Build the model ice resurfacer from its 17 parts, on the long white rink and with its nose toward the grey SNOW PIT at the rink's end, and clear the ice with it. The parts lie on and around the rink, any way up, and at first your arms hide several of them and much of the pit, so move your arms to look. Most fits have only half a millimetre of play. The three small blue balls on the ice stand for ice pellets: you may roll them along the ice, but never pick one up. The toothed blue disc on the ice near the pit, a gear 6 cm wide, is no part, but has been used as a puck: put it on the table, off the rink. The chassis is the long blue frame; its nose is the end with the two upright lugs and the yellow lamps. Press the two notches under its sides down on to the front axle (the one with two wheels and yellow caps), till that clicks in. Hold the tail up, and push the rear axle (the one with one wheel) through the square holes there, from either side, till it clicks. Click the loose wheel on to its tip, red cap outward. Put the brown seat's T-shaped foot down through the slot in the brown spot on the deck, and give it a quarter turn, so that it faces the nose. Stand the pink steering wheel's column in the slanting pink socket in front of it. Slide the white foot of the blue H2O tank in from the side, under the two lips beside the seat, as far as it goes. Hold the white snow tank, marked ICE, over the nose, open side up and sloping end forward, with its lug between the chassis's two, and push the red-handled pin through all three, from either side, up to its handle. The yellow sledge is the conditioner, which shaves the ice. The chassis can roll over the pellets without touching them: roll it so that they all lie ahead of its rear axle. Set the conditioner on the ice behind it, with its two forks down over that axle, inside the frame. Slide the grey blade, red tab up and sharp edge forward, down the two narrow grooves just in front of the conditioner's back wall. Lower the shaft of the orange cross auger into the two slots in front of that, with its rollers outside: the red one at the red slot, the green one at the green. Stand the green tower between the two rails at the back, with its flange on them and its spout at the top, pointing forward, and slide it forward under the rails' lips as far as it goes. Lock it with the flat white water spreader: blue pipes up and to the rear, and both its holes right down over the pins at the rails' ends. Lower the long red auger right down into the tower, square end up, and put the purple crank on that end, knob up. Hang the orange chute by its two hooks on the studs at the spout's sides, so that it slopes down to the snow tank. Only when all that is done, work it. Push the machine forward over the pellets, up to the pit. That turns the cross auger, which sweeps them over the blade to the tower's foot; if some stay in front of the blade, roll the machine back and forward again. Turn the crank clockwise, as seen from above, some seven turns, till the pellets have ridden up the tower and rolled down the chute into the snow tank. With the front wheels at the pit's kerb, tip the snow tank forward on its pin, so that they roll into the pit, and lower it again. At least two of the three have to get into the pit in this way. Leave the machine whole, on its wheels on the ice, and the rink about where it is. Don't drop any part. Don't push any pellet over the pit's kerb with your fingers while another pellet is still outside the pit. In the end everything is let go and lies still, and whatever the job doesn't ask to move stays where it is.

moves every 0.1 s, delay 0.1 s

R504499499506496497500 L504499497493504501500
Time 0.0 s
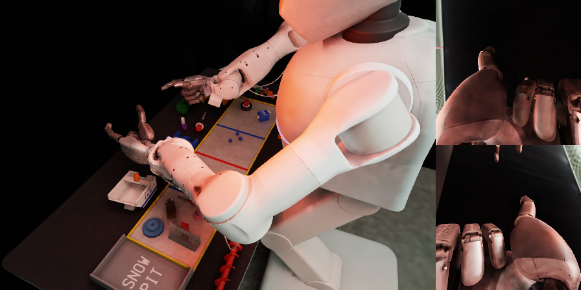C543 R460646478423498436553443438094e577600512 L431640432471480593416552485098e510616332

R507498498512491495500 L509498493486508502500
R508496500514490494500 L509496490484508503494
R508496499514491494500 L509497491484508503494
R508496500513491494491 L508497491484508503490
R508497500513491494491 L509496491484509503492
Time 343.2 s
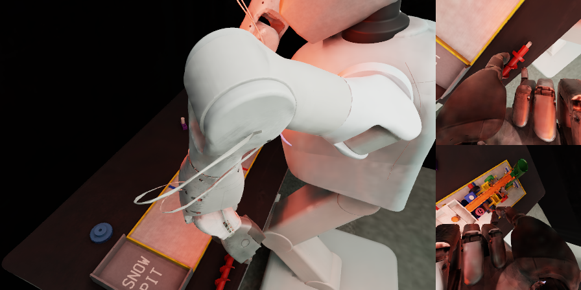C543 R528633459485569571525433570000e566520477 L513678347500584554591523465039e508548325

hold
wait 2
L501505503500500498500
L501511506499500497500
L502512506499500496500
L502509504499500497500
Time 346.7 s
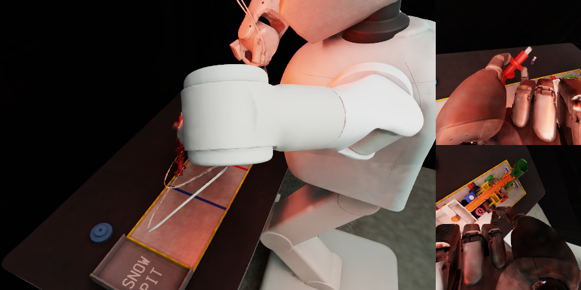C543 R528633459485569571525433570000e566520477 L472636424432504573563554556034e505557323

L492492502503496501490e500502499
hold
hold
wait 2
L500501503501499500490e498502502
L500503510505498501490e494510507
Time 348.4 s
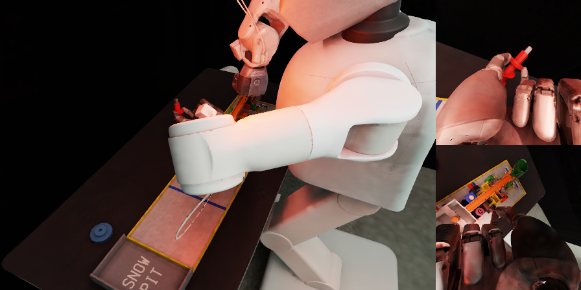C543 R528633459485569571525433570000e566520477 L472639440416480551545526585034e498582334

hold
hold
R500500500500500500532
R500500500500500500532
R500500500500500500521
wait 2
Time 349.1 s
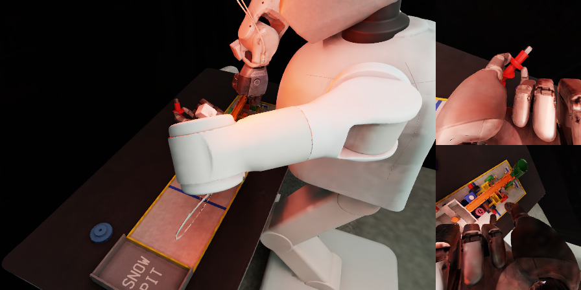C543 R528633459485569571525433570030e566520477 L472639441416480551546526585034e498582334

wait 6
R497499499499502501500e500500501
R490497496496507503500e501500501
R480494492492514506500e500500501
R470491488489520508500e500501502
R462487487487523510500e500501503
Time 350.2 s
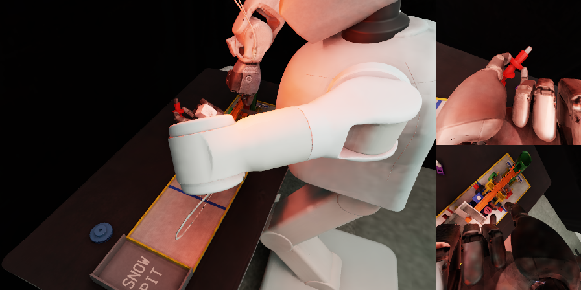C543 R520631456493576565545444570030e566520478 L472639441416480551546526585034e498582334

R456482487485526512500e501501503
R453477489484528512500e501501503
R451474492484527512500e501501503
R453472495485526512500e500501503
R457471498486524511500e501501503
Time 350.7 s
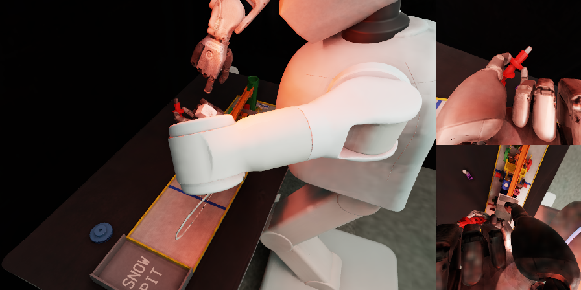C543 R494618450502591541585477547030e567521479 L472639441416480551546526585034e498582334

R464474501487520508500e501501502
R474480502490515506500e500501502
R485488502495509504500e500501501
R495496500498503501500e500500500
hold
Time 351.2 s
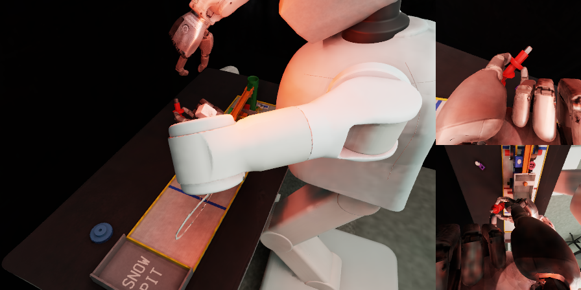C543 R482609451500597526596492528030e567521480 L472639441416480551546526585034e498582334

hold
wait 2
R498501498499501500500e499501501
R494503493493505501500e496505504
R489507488487512502500e493511509
R485509486482518501500e490516514
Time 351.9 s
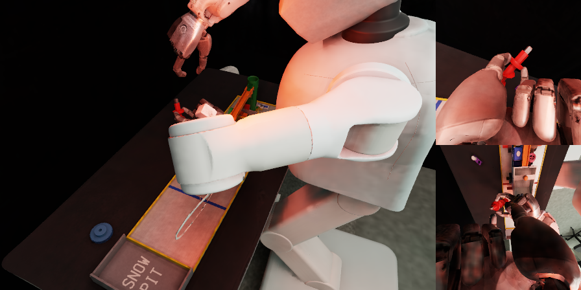C543 R480611448501599516598496520030e565524482 L472639441416480551546526585034e498582334

R483511486479522500500e488521516
R482514490477526498500e488524517
R484517495477530495500e489526518
R487520501479531493500e490527517
R491522505481530490500e492527516
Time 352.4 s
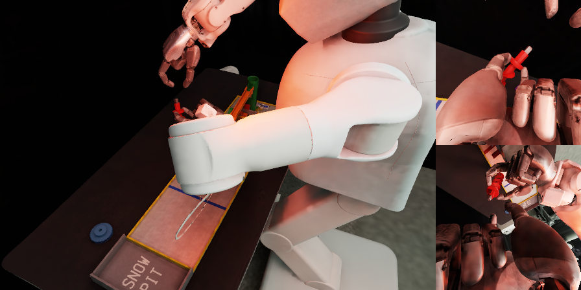C543 R471619443503596473595488471030e559536490 L472639441416480551546526585034e498582334

R495523507483528489500e494526514
R499521507486524489500e496522512
R501517506489518490500e497517509
R501510504494510494500e499510505
R501504502498503498500e500503502
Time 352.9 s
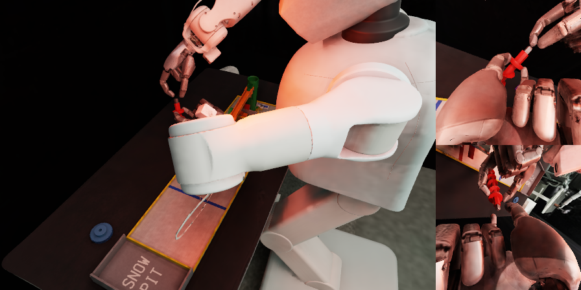C543 R470628446505586450573463443030e557546496 L472639441416480551546526585034e498582334

hold
hold
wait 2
R499503498
R499505497
R500506496
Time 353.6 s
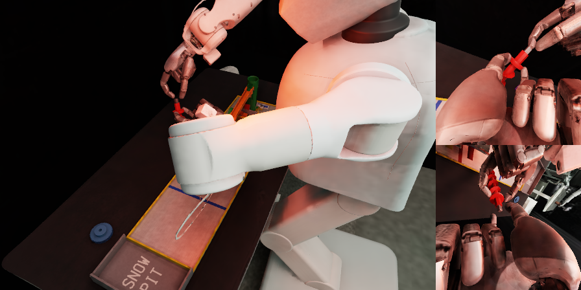C543 R470629446505586449573462443030e556547496 L472639441416480551546526585034e498582334

R500506497e495492490
R500505497e495490488
R499503497
R499504498
R500504498500499501500
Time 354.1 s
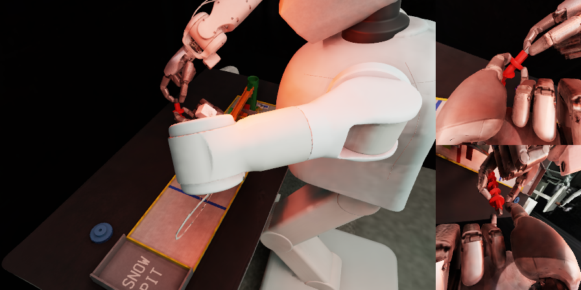C543 R469632445505586449573462443030e554545492 L472639441416480551546526585034e498582334

R500504498
R500503498e497494491
R500503498e496492490
R500502498
R500503498
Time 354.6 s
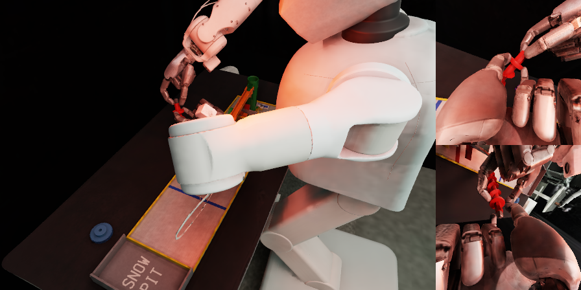C543 R469633444504586449574463443030e553544490 L472639441416480551546526585034e498582334

R500503498
R500503498
R500503498
R499504498e497497493
R499504498e497497493
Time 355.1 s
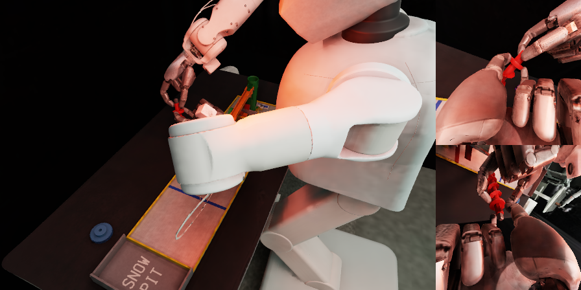C543 R469635443504586449574463443030e552545489 L472639441416480551546526585034e498582334

R500502498
R500500499500499500469
R500500500500499500469
R501501500500500500488
R501501500500500500488
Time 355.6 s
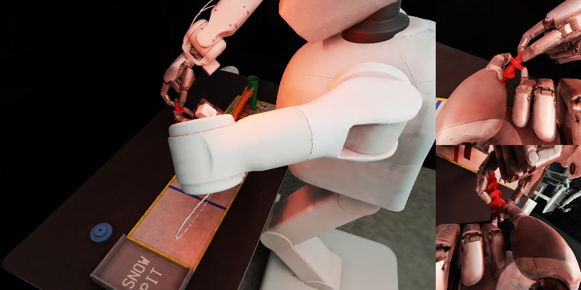C543 R469636442504586449574463444014e551544488 L472639441416480551546526585034e498582334

R500500500500500500488
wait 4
L500500500499500500518
L500500500499500500518
L500500500500500500516
hold
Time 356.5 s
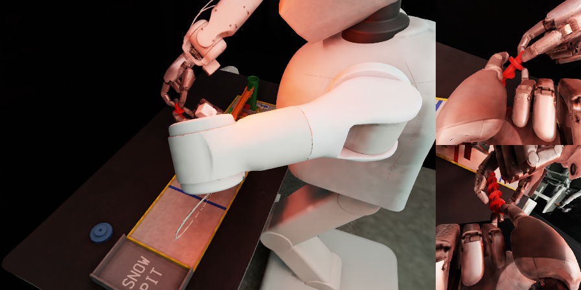C543 R469636442504586449574463444014e551544488 L472639441416480551546527585046e498582334

hold
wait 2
L505501497
L510502494
L512502493
L512503493e503508490
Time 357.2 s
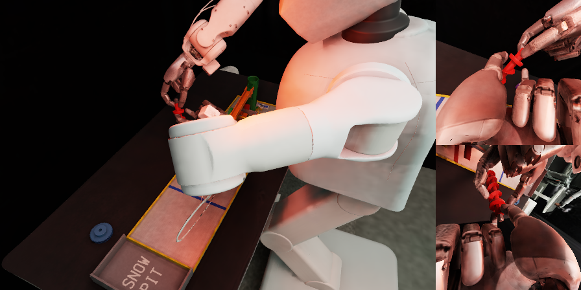C543 R469636442504586449574463444014e551544488 L475640439416480551546526585046e498582332

L507502495e503509490
L507486486
L511470477
L511465473
L511466473
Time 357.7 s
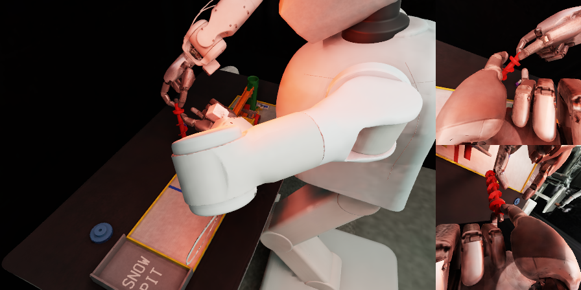C543 R469636442504586449574463444014e551544488 L481630430416480551546526585046e502579322

L505480484
L500495496
hold
hold
R501499501e501500501
R502495505500498501490e505499506
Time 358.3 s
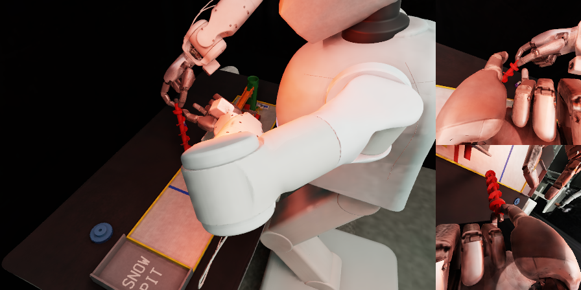C543 R469636443504586449574463444014e553544489 L482625426416480551545526585046e506576315

R503488510499495503490e510498512
R506482514499493504490e516497518
R509477518499491505490e522498523
R512474522499490505490e527499527
R516472526499489506490e533500529
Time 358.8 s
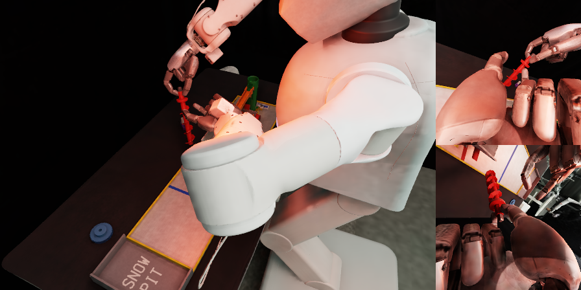C543 R473626451506586449584468456014e563543499 L482625426416480551546526585046e506576315

R520470529500488507490e538502530
R525469532501488508490e543504530
R530470534502488508490e548508529
R533473536503488508490e551512526
R537476538504489507490e553516523
